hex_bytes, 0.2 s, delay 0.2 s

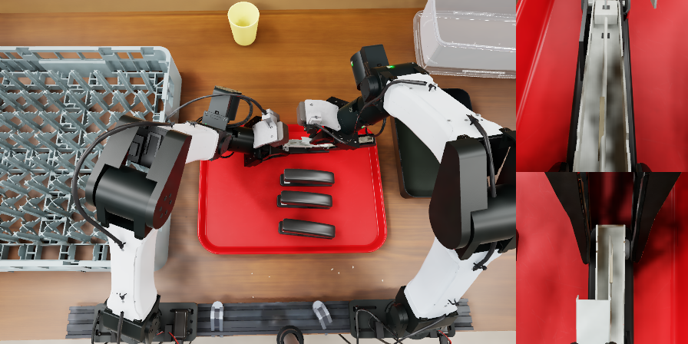R 124 709 304, -55 84 -5, -4 3 100, 11. L 59 769 309, 87 49 3, 4 0 -100, 29. Camera 785, 0 95 31, 100 0 0

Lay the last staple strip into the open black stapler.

80080D81A800800800F13800800800800800800FFF
